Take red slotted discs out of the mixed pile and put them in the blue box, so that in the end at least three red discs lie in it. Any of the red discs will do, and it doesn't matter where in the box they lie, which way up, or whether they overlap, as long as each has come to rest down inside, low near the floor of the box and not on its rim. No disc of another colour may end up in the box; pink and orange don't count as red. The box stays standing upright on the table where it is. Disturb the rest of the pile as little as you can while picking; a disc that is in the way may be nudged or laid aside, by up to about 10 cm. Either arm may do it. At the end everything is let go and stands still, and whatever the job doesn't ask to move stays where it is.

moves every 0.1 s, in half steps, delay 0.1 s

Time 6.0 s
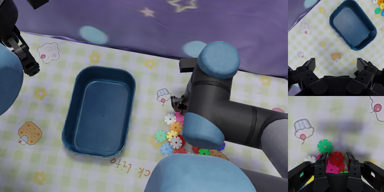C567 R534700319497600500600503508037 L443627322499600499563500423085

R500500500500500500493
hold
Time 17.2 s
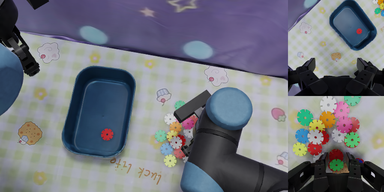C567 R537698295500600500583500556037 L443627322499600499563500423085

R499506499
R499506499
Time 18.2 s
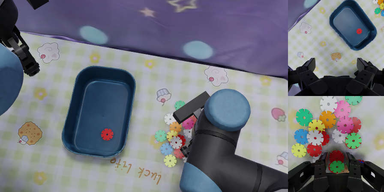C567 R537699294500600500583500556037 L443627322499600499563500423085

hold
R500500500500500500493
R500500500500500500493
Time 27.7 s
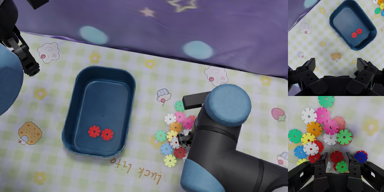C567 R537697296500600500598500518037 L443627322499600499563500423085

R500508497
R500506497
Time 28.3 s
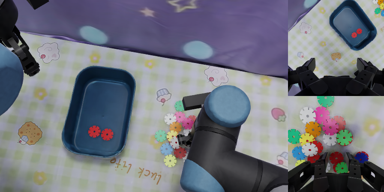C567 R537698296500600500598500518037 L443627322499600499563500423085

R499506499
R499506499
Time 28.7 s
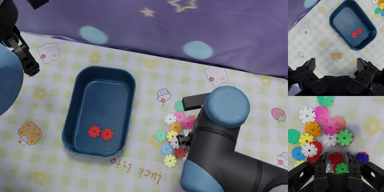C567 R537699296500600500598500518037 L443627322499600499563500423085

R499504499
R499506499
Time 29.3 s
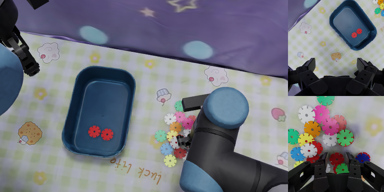C567 R537700295500600500598500518037 L443627322499600499563500423085

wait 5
R500500500500500500493
R500500500500500500493
R500500500500500500493
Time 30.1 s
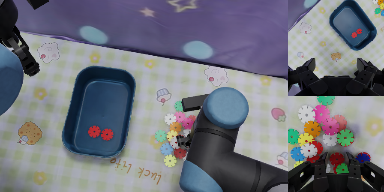C567 R537700295500600500598500518030 L443627322499600499563500423085

hold
hold
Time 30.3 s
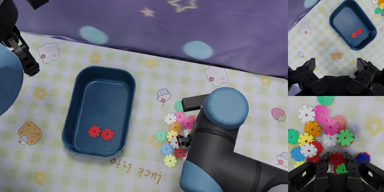C567 R537700295500600500598500518030 L443627322499600499563500423085

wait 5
R500496503
R498492504
R497484505
R497478508
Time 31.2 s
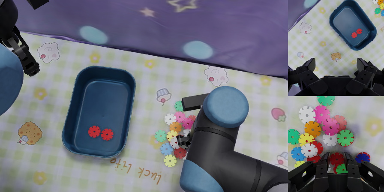C567 R537699296500600500598500518030 L443627322499600499563500423085

R497468508
R500462508
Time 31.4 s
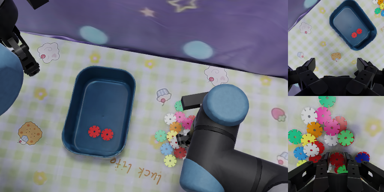C567 R536697296500600499598500518030 L443627322499600499563500423085

R500472506
R501486504
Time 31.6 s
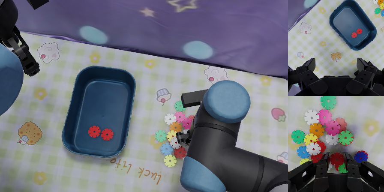C567 R536694296500600500598500518030 L443627322499600499563500423085

R501498504
R501498504
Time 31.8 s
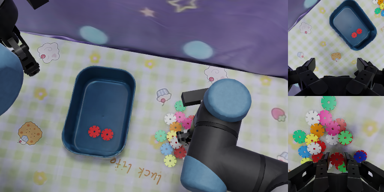C567 R536694296500600500598500518030 L443627322499600499563500423085

R501498504
R503496503
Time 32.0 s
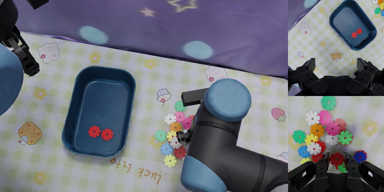C567 R536694296500600500598500518030 L443627322499600499563500423085

R501498501
hold
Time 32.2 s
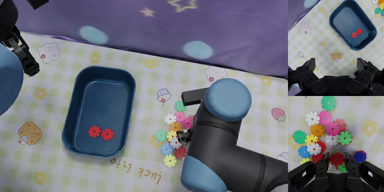C567 R536694297500600500598500518030 L443627322499600499563500423085

hold
hold
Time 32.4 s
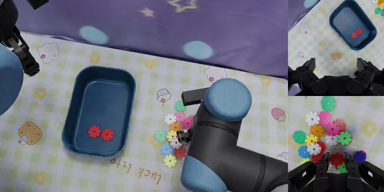C567 R536694297500600500598500518030 L443627322499600499563500423085

R493496507
R470484524
R436466546
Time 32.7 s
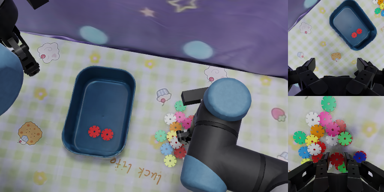C567 R535693298500600500598500518030 L443627322499600499563500423085

R399452561
R365442562
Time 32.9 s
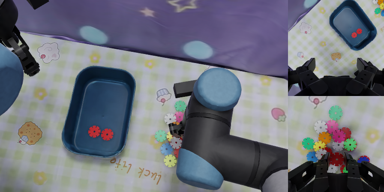C567 R527688304500600500598500518030 L443627322499600499563500423085

R338440553
R326440537
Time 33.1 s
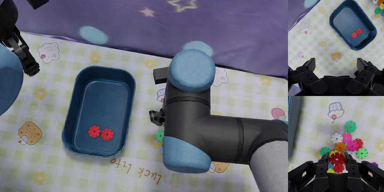C567 R513683309500600500598500518030 L443627322499600499563500423085

R332446519
R360456502
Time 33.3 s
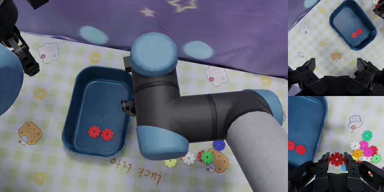C567 R497678311500600500598500518030 L443627322499600499563500423085

R405472496
R458490495
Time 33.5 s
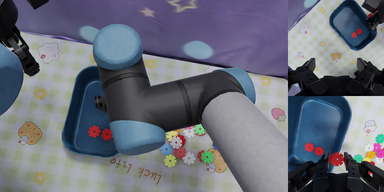C567 R487674311500600500598500518030 L443627322499600499563500423085

R489500497
hold
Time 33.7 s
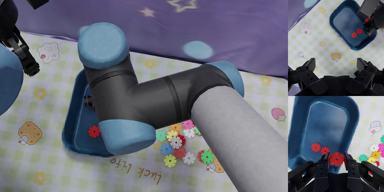C567 R485674311500600500598500518030 L443627322499600499563500423085

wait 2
R484528509
R449590521
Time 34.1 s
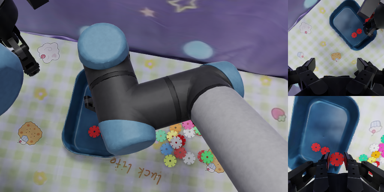C567 R485675311500600500598500518030 L443627322499600499563500423085

R418648525
R421642514
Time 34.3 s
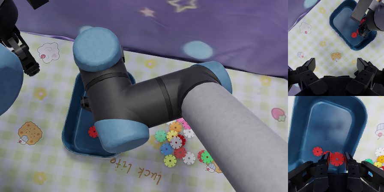C567 R478687314500600500598500518030 L443627322499600499563500423085

R457578503
R487522501
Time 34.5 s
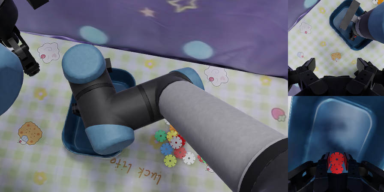C567 R472697314500600500598500518030 L443627322499600499563500423085

hold
hold
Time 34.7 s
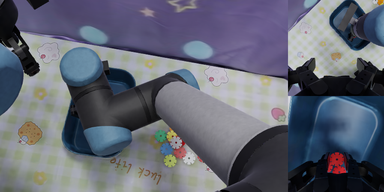C567 R472697314500600500598500518030 L443627322499600499563500423085

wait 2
R501498501500500500507
R501500501500500500507
R500500500500500500507
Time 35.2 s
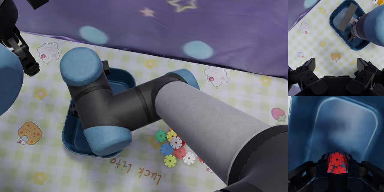C567 R472697314500600500598500518037 L443627322499600499563500423085

hold
hold
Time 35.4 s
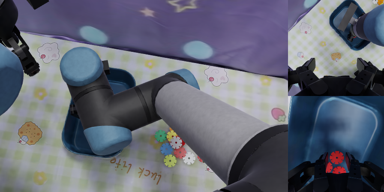C567 R472697314500600500598500518037 L443627322499600499563500423085

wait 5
R511462498
R520424495
